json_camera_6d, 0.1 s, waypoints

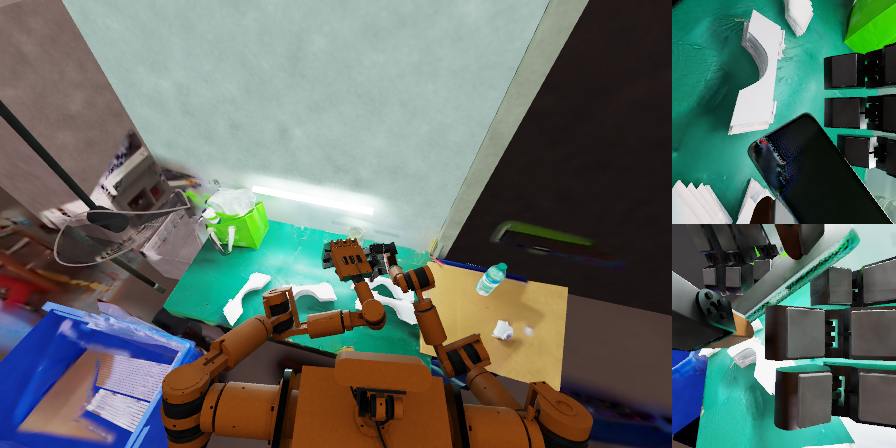R 96 148 1233, -100 9 -4, -3 -70 -71, 0, tips -139 -62 120, -123 -82 110, -69 -79 92, -51 -106 80. L 53 189 1195, -9 73 68, -91 -34 24, 52, tips -130 54 134, -160 131 128, -123 146 126, -94 167 117. Camera 1258, 1 -63 -78
{"right": {"position": [0.096, 0.148, 1.233], "rotation": [0.091, 0.707, -0.701, -0.033, -0.702, -0.712], "gripper": 0.000, "thumb": [-0.139, -0.062, 0.120], "index": [-0.123, -0.082, 0.110], "middle": [-0.069, -0.079, 0.092], "ring": [-0.051, -0.106, 0.080]}, "left": {"position": [0.053, 0.189, 1.195], "rotation": [-0.407, 0.594, -0.694, -0.909, -0.340, 0.241], "gripper": 0.052, "thumb": [-0.130, 0.054, 0.134], "index": [-0.160, 0.131, 0.128], "middle": [-0.123, 0.146, 0.126], "ring": [-0.094, 0.167, 0.117]}}

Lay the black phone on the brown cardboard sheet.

{"right": {"position": [0.095, 0.146, 1.231], "rotation": [0.101, 0.708, -0.699, -0.035, -0.700, -0.714], "gripper": 0.000, "thumb": [-0.139, -0.062, 0.120], "index": [-0.124, -0.083, 0.110], "middle": [-0.069, -0.079, 0.092], "ring": [-0.051, -0.106, 0.081]}, "left": {"position": [0.052, 0.188, 1.196], "rotation": [-0.406, 0.593, -0.696, -0.909, -0.343, 0.238], "gripper": 0.042, "thumb": [-0.130, 0.053, 0.135], "index": [-0.158, 0.128, 0.125], "middle": [-0.120, 0.142, 0.121], "ring": [-0.084, 0.155, 0.115]}}
